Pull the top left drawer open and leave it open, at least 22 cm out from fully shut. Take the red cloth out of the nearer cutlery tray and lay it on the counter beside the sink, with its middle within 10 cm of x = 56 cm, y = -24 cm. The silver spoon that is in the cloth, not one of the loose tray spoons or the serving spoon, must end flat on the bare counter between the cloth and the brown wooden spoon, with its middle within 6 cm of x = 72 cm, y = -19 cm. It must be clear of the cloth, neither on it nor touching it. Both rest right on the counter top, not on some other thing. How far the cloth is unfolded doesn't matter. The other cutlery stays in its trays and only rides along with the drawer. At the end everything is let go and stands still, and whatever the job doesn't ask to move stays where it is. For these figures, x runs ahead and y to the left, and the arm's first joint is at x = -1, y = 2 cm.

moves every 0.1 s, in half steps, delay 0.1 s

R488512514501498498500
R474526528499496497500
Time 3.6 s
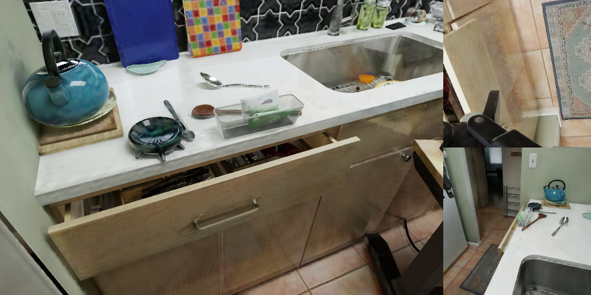C539 R615556352485597521510523403085e738486378

R457542546501492496493
R446552563501488496493
R441558571503488495495
R441558571503486495495
R440558568503486495495
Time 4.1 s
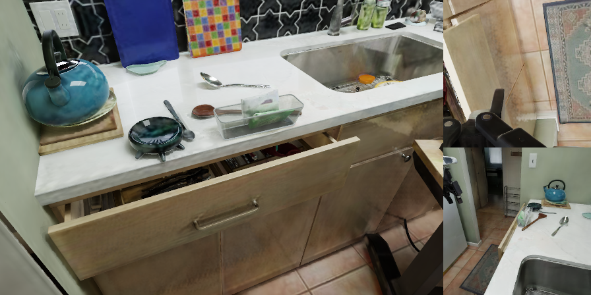C539 R607564360487597520514521403078e732483377

R441556566503486495500
R443556568503486495500
R442556569503486495500
R443556568503486495500
R440556568503486495491
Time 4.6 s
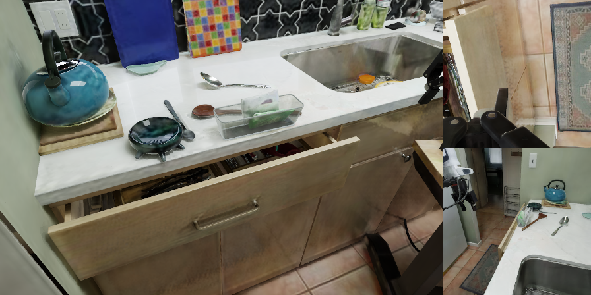C539 R597574371489598519521521404073e720480378

R438554567503486495491
R437552566503486495493
R435550565503486495496
R434552566503484495500
R434552566503484495500
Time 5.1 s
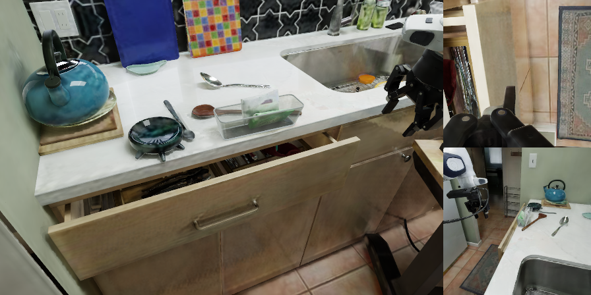C539 R588585382491598519527521406061e706478379

R435556565502486494495
R434558562502486494495
R434558559503486495500
R436564556502488497500
R437570552503492499500
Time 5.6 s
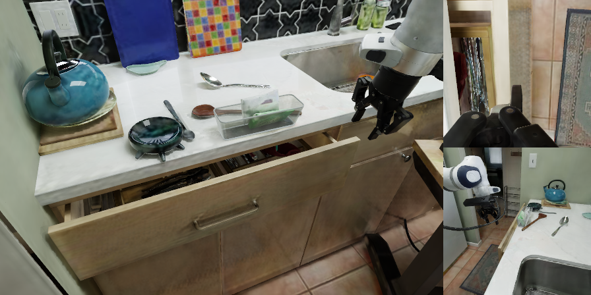C539 R578596392492598518534520408054e690479382

R441574549503494499500
R444578544503494499500
R446582541
R452576535
R461568529
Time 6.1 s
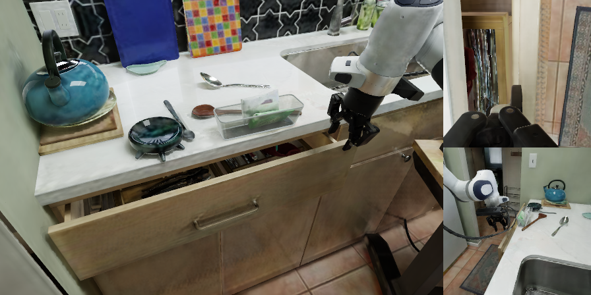C539 R569610399493598518536520409054e675482385

R469562525
R478556519
R484556513
R499542487
R510528463
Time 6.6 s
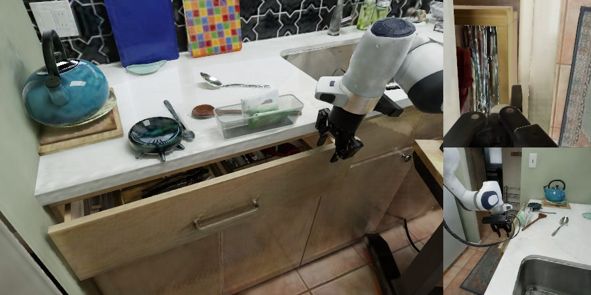C539 R566622401493598518538519410054e665487388

R522512438
R533504414
R542504394
R550502379
R554502372
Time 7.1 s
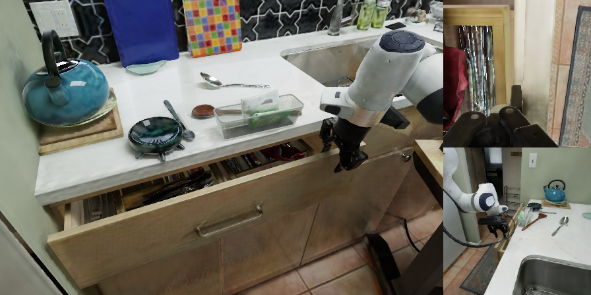C539 R568624394493598520537521409055e664487386

R555500378
R555500385
R556498395
R554494409
R553490417
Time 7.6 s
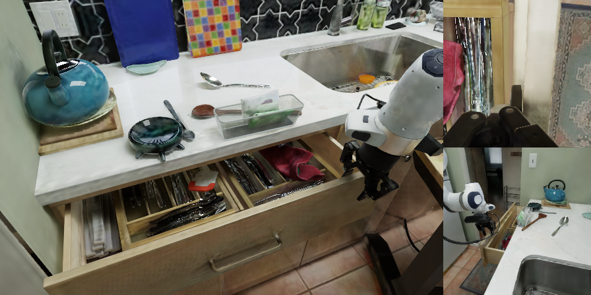C539 R575626371493598518538519410054e667486381

R551486424
R551484428
R553484427
R553484425
R553484425506502502500
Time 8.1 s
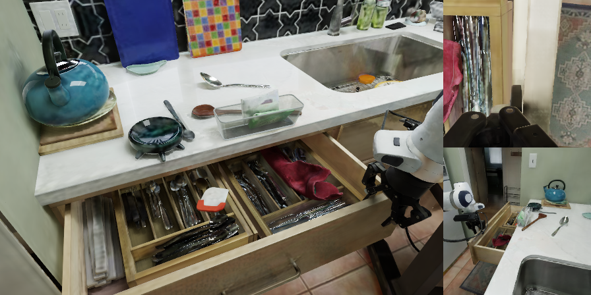C539 R582626354493598517538518409055e669485377

R554484423
R554484423
R549484434
R544486445506502502500
R536486457506502502500
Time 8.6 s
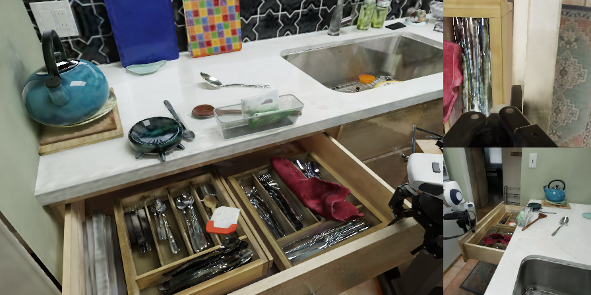C539 R589626337492598517538518409055e670485373

R531486465506502502500
R526486472506502502500
R522484474506502502500
R516474484506504502500
R510466492506504502500
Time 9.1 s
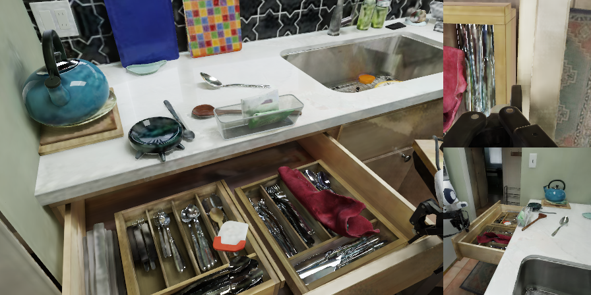C539 R594626328493598517539518410055e672485371

R505452503504504501500
R503440509
R506426509
R510416507
R513432506
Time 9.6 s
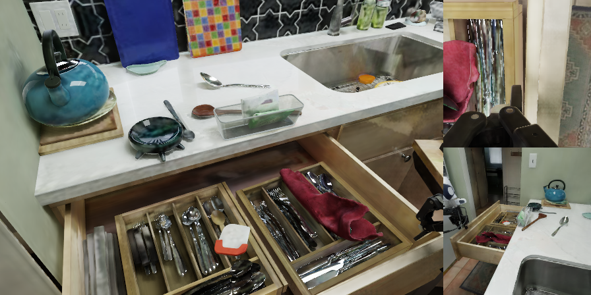C539 R593620327492598518536520409054e675483371

R514452507
R514474507
R516486508
R512492508
R510494507
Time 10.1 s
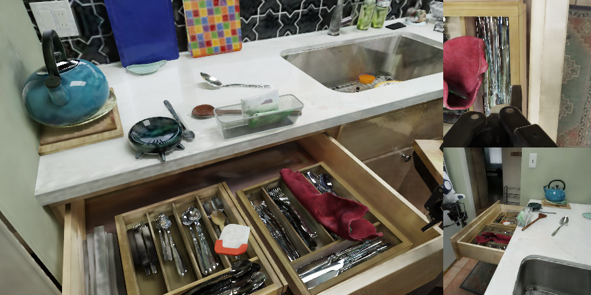C539 R594613327492598519536520409054e680482372

R510494507
R510494507
R510494507
R510494507
R510494507
R508494506
R507494504
R505496503
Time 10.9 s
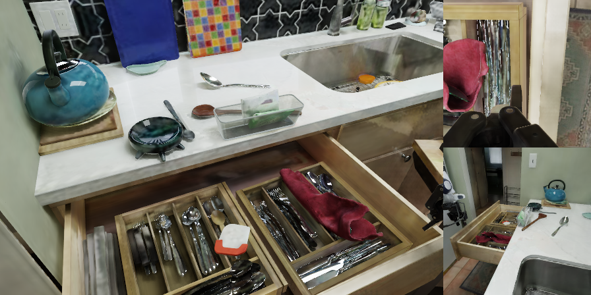C539 R595613328493598519537520409054e680481372

R503498502
hold
hold
hold
hold
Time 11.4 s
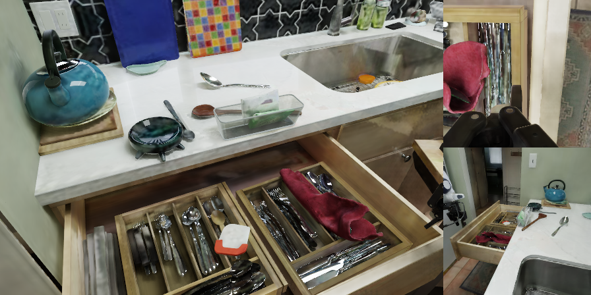C539 R595612328493598519537521409054e682481372

R488498511497484498505
R477496523494470494505
R465494534492458494509
R455494542490452493505
R454494544487450494509
R455496542487448494506
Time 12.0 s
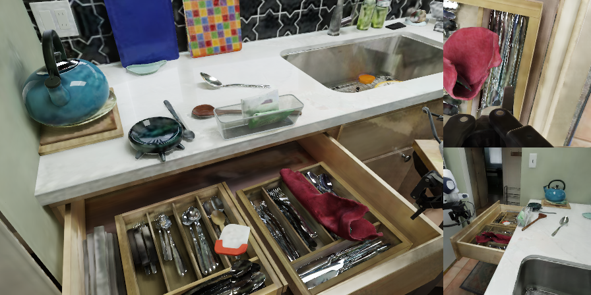C539 R592611333495599515557515419065e682481373

R454496539487448494509
R453498538487448494505
R451498537487448494509
R447498537489448495506
R445502535489448495509
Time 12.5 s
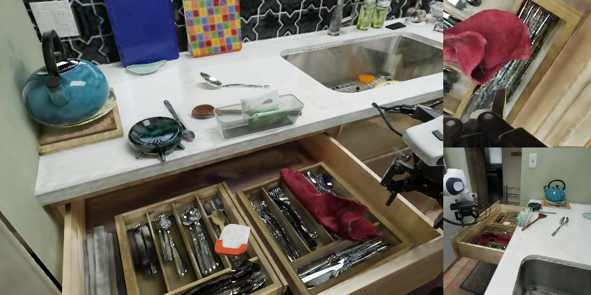C539 R586610342498600506581505442079e681481376

R445506535490446493500
R442512536493446493500
R441514538496446495500
R440516539498446496500
R442518540499446497500
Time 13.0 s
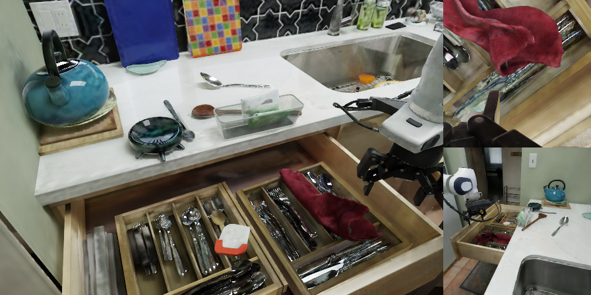C539 R579609350499600501596501473085e677482378

R443518539499448497500
R443518539499450497500
R443520542499450497500
R444520540501452498500
R453520531501466498500
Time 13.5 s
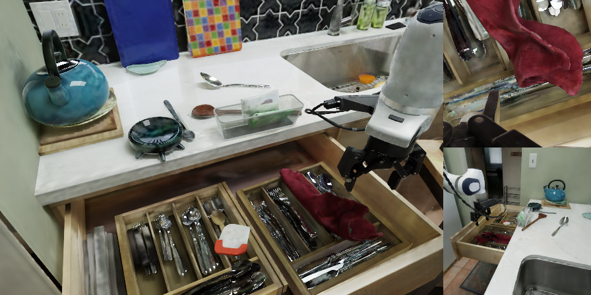C539 R572610357499600500600501507085e672483379

R458520527501470498500
R462520525501472498500
R463520526501474498500
R464518524504476498500
R469518520504484498500
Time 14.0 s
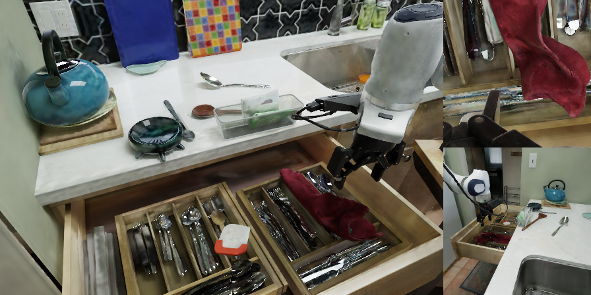C539 R567611361499600499596501526085e669485381

R469518518504486498500
R469518520503484499500
R470518523503484499500
R469518525503484499500
R472518520504488498500
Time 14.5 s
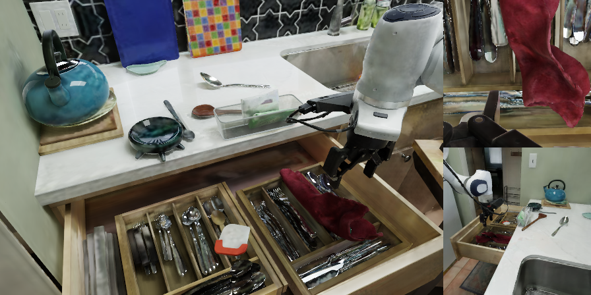C539 R565611363500600498593501536085e667486382

R476518515504492498500
R479516510
R481516511
R482516509
R482514509
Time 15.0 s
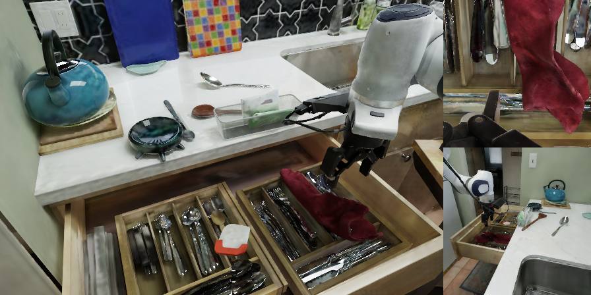C539 R564612364500600498592501539085e666486382

R482514509
R482516509
R483516511
R483516511
R483516511
R483516511
R483516511
R483514511
R487510508
R491506506
R495500504
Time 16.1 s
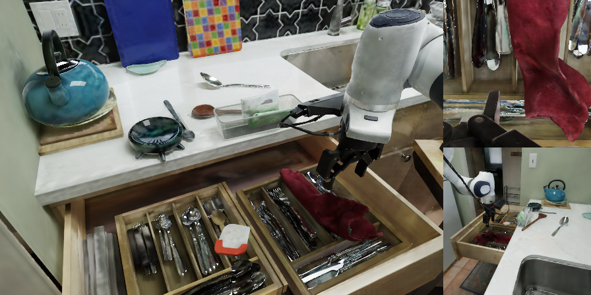C539 R563614365501600499591500541085e664488382

hold
hold
hold
hold
hold
hold
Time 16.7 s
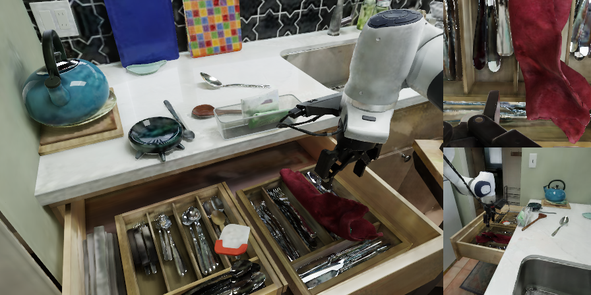C539 R562614366501600499591500541085e663488383

hold
hold
hold
hold
R502514497501488503493
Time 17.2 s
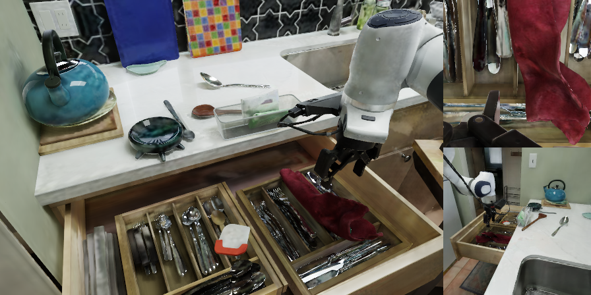C539 R562614366501600500592499540085e663488383

R503526495497474505493
R506544494496460507485
R506556494493450510491
R506560494493446510485
R507560497492446509492
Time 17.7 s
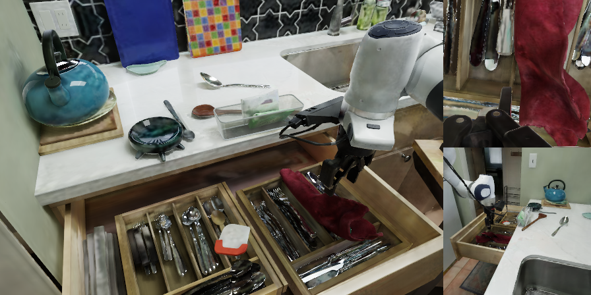C539 R562618365499600499584501555068e661489383

R504554498492456509492
R503550499494466508500
R501544498496478507500
R502540497496486507500
R501534496497490505500
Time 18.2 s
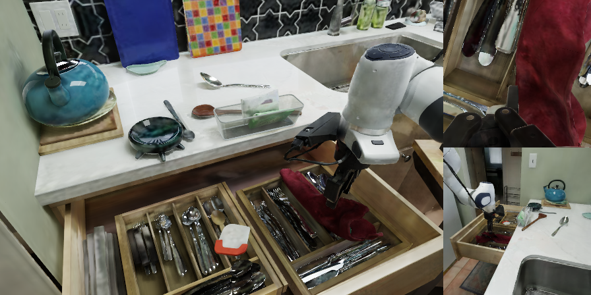C539 R563628365498600497571504571059e657491384

R501526498497492505500
R501522498497494505500
R500520500497494505500
R500522500497494505500
R500524500497494505500
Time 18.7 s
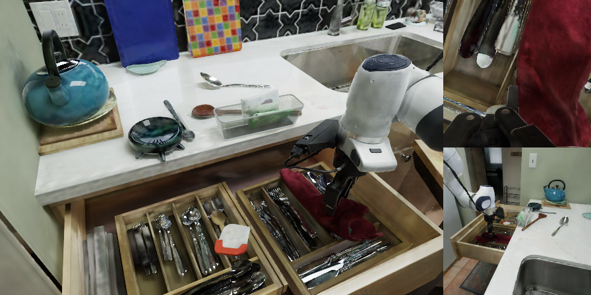C539 R563632365497600496570505572059e655493385

R500522500497496505500
R499516502497496505460
R501510503497496505460
R501506503499496504460
R501504503499496504460
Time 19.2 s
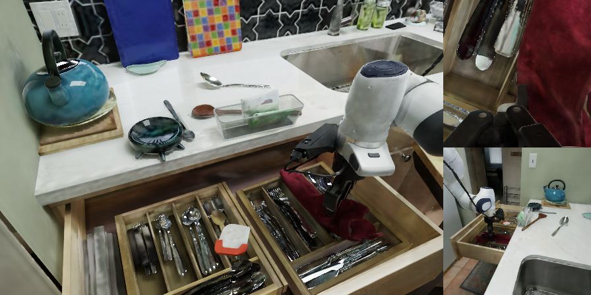C539 R563634365497600496570505572042e653494385

R501504503499496504463
R499504502497496505473
R500504500497496505482
R500504500497496505489
R502504501498496503490
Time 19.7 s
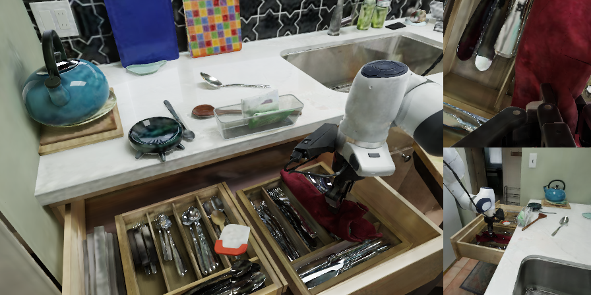C539 R563634365497600496569505572011e653494385

R502504501498496503490
R502504501
R502504501
R502504501
R502504501
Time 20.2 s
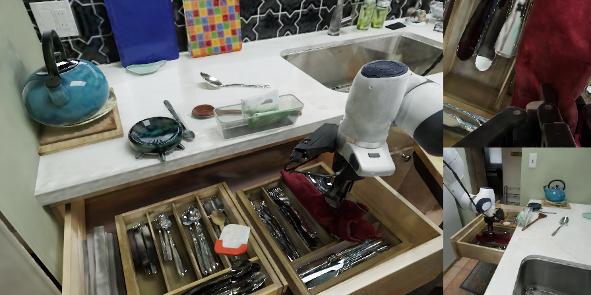C539 R563634365497600496569505572011e653494385

hold
hold
hold
hold
hold
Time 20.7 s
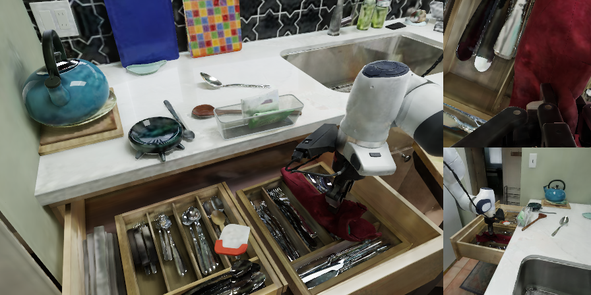C539 R563635365496600495568506573011e654494386

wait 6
R502480494
R503462492
R504438491
R507416493
R511402495
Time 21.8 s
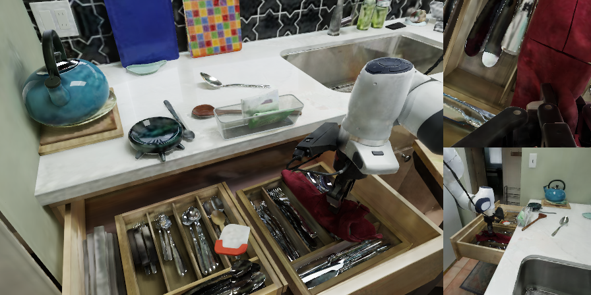C539 R563632364495600494567508574011e655493385

R514394500
R516394501
R518396502
R516424506
R513450506
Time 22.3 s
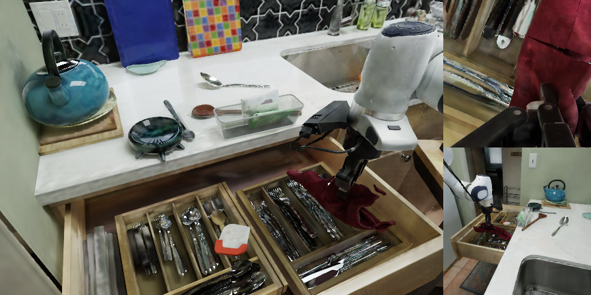C539 R563616361494600495568508573010e664487383

R512472508
R511486509
R509488508
R509488508
R507486507
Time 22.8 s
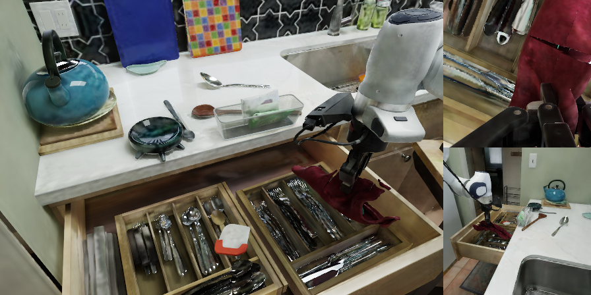C539 R564613362494600495568507573010e667486383

R506486506
R506486506
R506486506
R506486506
R506486506
R504484505
R502486504
R499490502
R497494501
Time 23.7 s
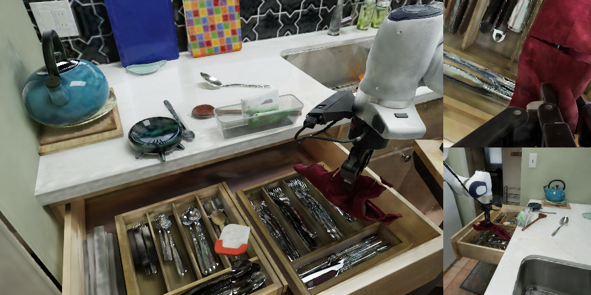C539 R565612362496600495568507573010e668485383

R498496499
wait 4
R497496501
R497498501
hold
hold
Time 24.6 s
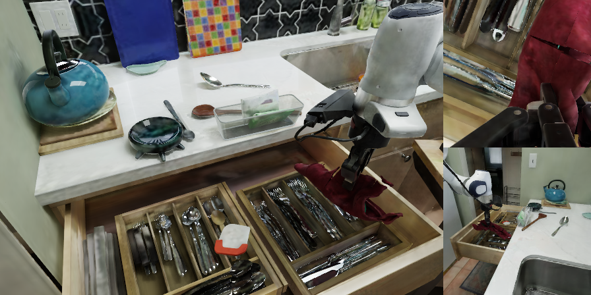C539 R565611362496600495568507573010e669485383

hold
R503472502503514499491
R508444506504526498491
R513418506507538497491
R516404508507544497491
R519400511508548498491
R523404513509552497491
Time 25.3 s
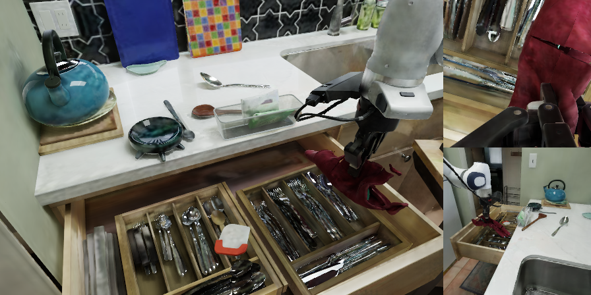C539 R566600364497600498578503562010e674483382

R524410521509554497491
R523414530509556497491
R520424545509556497491
R520430559509556497491
R518442574508554498491
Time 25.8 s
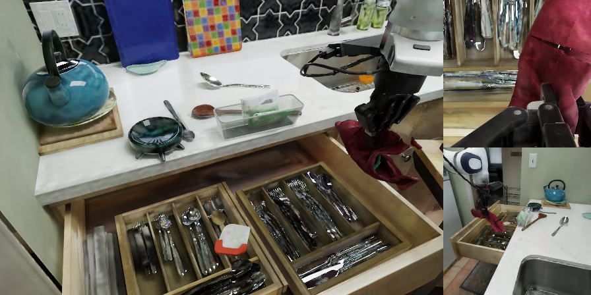C539 R572583368501600503593498536010e684480380

R517450583508552498491
R518464592507548500491
R518472596507546500491
R518478596507544500491
R518484599507544500491
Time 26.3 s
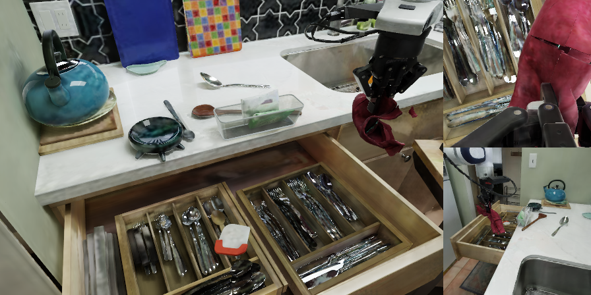C539 R576574383504600504600496508010e690479380

R518488599509544501491
R518492599510542499491
R520496600510542499491
R520498603510542499491
R521504605511546498491
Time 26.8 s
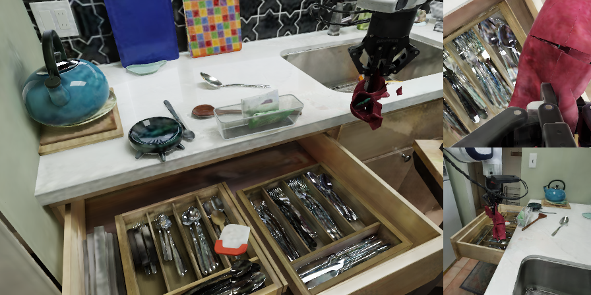C539 R579571399506600504599495484010e692478382

R521506605513550494491
R519512604514554493491
R516516602513556492491
R510522603513558492491
R507526605512558489491
